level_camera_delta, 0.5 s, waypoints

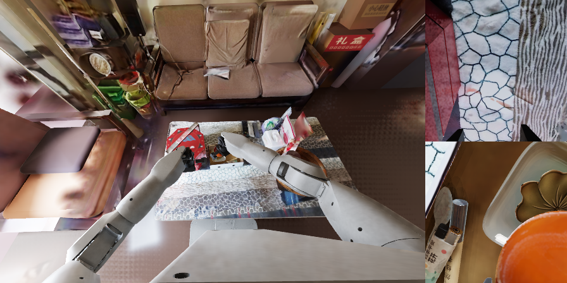R 62 886 424, 1 100 -1, -59 1 81, 5. L -151 789 283, 0 100 0, 12 0 -99, 32. Base. Camera 997, -2 86 52, 100 2 0

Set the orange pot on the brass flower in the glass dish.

R494499505500500501495 L500500500500500500501 B500500500
